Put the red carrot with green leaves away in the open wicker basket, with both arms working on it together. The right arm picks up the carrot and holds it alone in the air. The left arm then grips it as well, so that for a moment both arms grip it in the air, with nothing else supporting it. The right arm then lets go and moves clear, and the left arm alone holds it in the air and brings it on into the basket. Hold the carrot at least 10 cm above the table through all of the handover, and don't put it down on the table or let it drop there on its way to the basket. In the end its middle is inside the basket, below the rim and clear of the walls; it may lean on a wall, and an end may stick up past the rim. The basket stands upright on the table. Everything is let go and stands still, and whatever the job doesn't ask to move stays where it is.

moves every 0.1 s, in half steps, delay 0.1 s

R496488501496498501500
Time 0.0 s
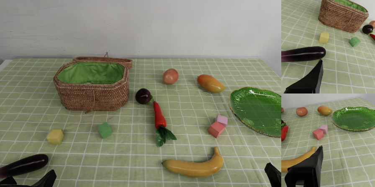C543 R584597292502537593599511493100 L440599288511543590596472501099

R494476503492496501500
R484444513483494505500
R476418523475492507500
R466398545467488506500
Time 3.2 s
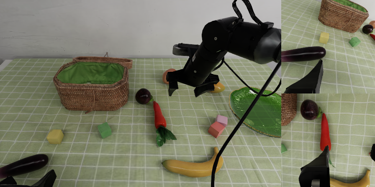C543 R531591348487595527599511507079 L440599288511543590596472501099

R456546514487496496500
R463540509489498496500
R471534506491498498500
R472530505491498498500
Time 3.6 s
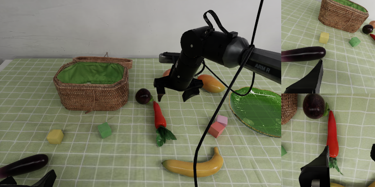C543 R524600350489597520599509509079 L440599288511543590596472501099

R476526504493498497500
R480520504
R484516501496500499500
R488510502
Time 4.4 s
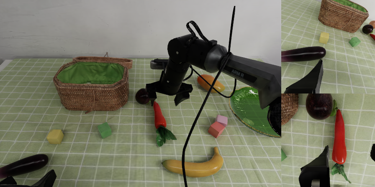C543 R519606352491598516599508510079 L440599288511543590596472501099

R492506500
R494500499
R494498501
R496498501
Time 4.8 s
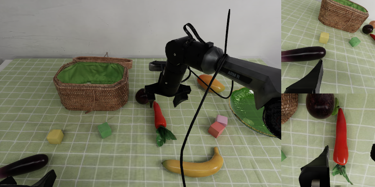C543 R519608351491598515599508510079 L440599288511543590596472501099

R496498499
hold
hold
hold
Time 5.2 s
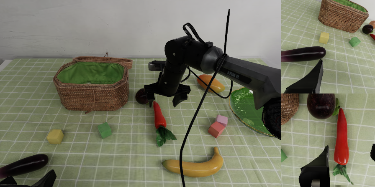C543 R518607351491598515599508510079 L440599288511543590596472501099

hold
hold
R497512507498500498486
R495524515498500498486
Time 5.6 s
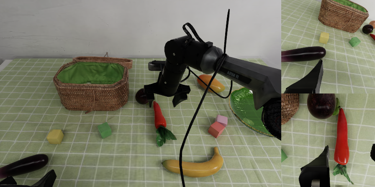C543 R518608352491598515599508510075 L440599288511543590596472501099

R494544521498500498493
R494552521
R494552521
R495532519
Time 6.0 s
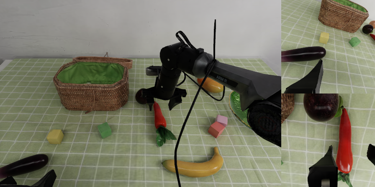C543 R517615353493599511599506509065 L440599288511543590596472501099

R493524520
R495520519
R495520517
R497520515
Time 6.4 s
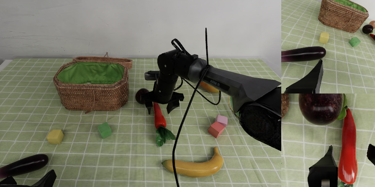C543 R516620354493599511599506509065 L440599288511543590596472501099

R499518514
R500516512502500500500
R500518510
R500518510
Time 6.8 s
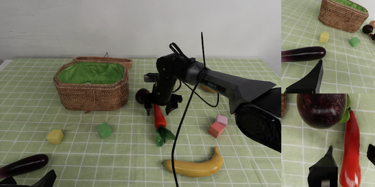C543 R516623355493599511599506509065 L440599288511543590596472501099

R500512508
R500506510
R500502510
R500502510
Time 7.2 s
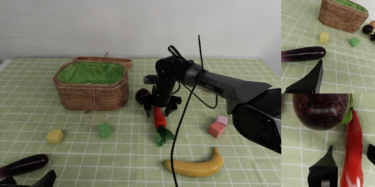C543 R515625355493599510599506509065 L440599288511543590596472501099

R500500508
R500500510505498503460
R500500508504498501460
R503500504502500502460
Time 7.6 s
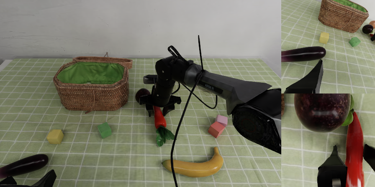C543 R515625356492599512599506510041 L440600288511543590596472501099

R504502499500500500470
R504502499500500500474
R504502499498500500475
R504502499498500498475
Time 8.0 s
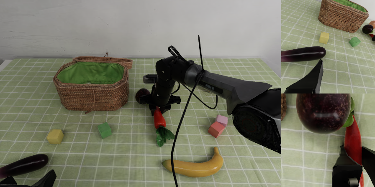C543 R515625356492599513599507510026 L440600288511543590596472501099

R504500499
hold
hold
hold
hold
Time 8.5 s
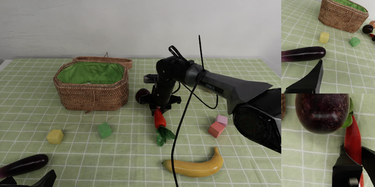C543 R515625357492599513599507510026 L440600288511543590596472501099

hold
hold
hold
R502492500 L502496500498500498500
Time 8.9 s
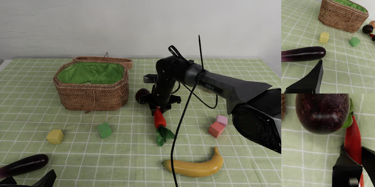C543 R515625357492599512599507510026 L440600288511543590596472501099

R502482498502500502490 L504492501497502496500
R501462494 L513480502494502491500
R500442490503500504490 L519474503489504486500
R494430479498498513490 L527460505484506481500
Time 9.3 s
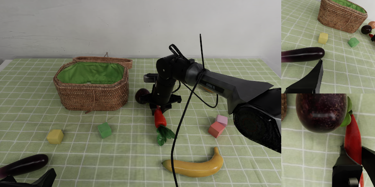C543 R515623356492599512599507510026 L441597289513544589595470501099

R484426468495496519490 L536454509481508475500
R468436457489496530490 L548446516476508470500
R458448451486494535490 L554440518474508468500
R466468462489496528490 L541458515481506475500
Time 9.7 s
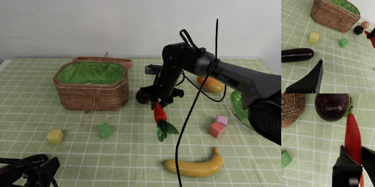C543 R513612352482598509598517510026 L447589291522550584591459501099

R464468462489496530490 L544460518479508475500
R460462461488498535490 L551458523476508472500
R462464470492498532490 L546462520479508475500
R456452474495500538490 L554456527479510473493
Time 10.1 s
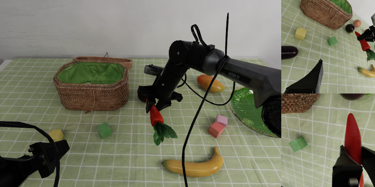C543 R508608345467594500594533510026 L454581294532555577585447503099

R452444472494502544490 L562452535474512472493
R450432471493504550490 L574444545470514469491
R448424473493506552490 L581444550469514467494
R454422480497508549490 L582452548472514469493
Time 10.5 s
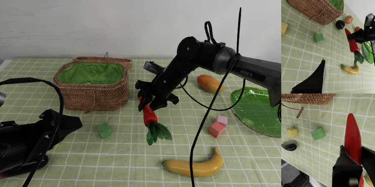C543 R501601339447584494584554506026 L463572301544559567576436506089

R461422485498510545490 L579460544472514469495
R470436491499510537490 L563472535477510476500
R477436496500510535490 L558478530480510479495
R480440500500512535490 L551482525480510481495
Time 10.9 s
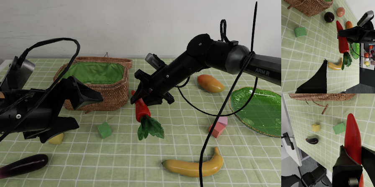C543 R495591336429570494570571501026 L474566308557560556567426511083

R484442501502512532490 L547484522483508483500
R488454502502510524490 L537488513487506486500
R491458504502508520490 L530492511490506490500
R493462503501508518490 L528492509490506492500
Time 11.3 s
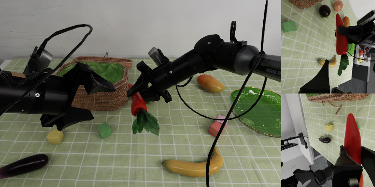C543 R493584336419559496559581497026 L480564313563560549562423516079

R495464505501510516490 L526494507490506492500
R497466505503510514490 L523496506490504492500
R497468505503508514490 L523496506492504491500
R499474504502506512490 L519496503493504493500
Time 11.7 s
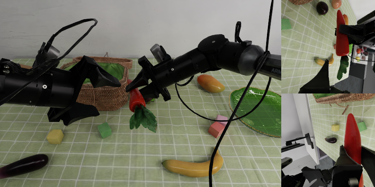C543 R492580336415553498553585495026 L482563315565560546560422517079

R499476504502508512490 L521496502493504493500
R499474504502508512490 L521496504493504493500
R499478504504508509490 L519498503495504493500
R499482504503506506490 L514498499495504495500
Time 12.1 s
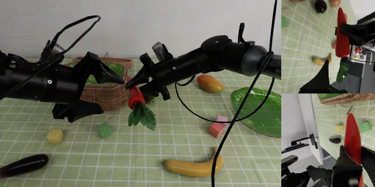C543 R491577336413549500549587493026 L484562316567560545558421519079

R501486504503504504490 L511498496
R501488504 L509500496
R501488504 L507500497
R501488504 L507500497
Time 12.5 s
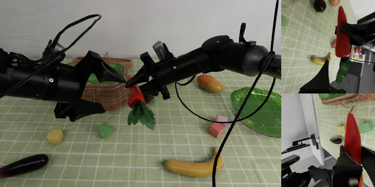C543 R491577336412548501548588493026 L485562316567559544558421519079

R499490504 L508500499
R500494502 L506500499
hold
hold
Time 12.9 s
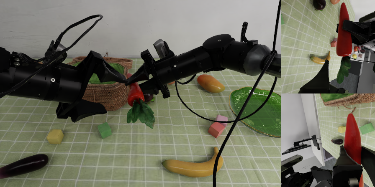C543 R491575336412547502547588493026 L486562316568559543557420519079

hold
hold
L509508506500500500485
L517516515500498500485
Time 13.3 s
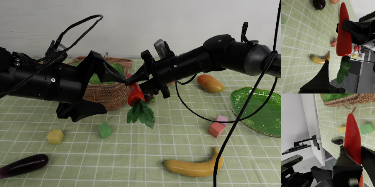C543 R491575336412547502547588494026 L486562315569559542557420519076

L529526527500496500492
L535530534
L533530533
L521522525
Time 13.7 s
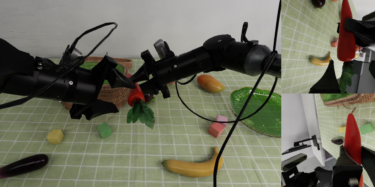C543 R491575336412547502547588494026 L491567318569560541558421519064

L516518521
L514516520
L514516518
L511514516
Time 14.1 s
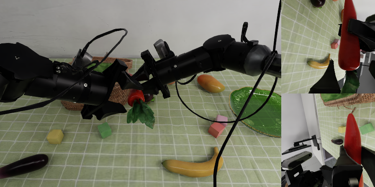C543 R491575336412547502547588494026 L495570321569560541557420520064

L511512514
L508510513
L507508513
L507508513
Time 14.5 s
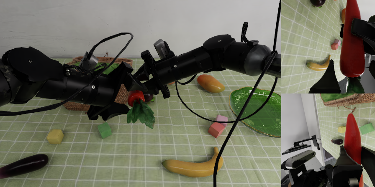C543 R491575336412547502547588494026 L497572322569560541557420520064

L504508511
L502502510
L500500508
L497500507
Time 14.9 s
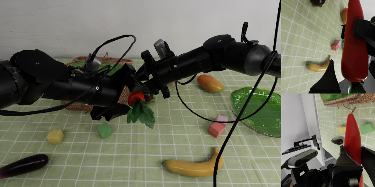C543 R491575336412547502547588494026 L499573323569560541557421520064

L497498507
L497498507500496500460
L497500505500498500460
L498500502500498500460
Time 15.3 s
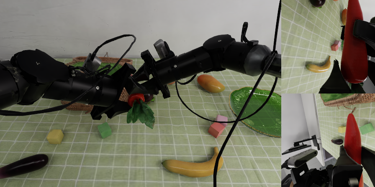C543 R491575336412547502547588494026 L499573324568560542557420520044

L498500502500498500462
L498500502500498500463
L498500502500498500463
hold
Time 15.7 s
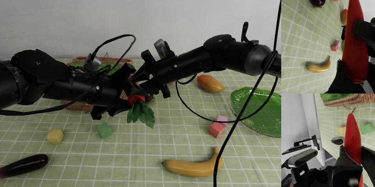C543 R491575337412547503547588494026 L499573324568560542557420521037

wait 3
R498500500500500500533
R498500500500500500533
R498500498500500500527
R498500500500500500507
L501500496
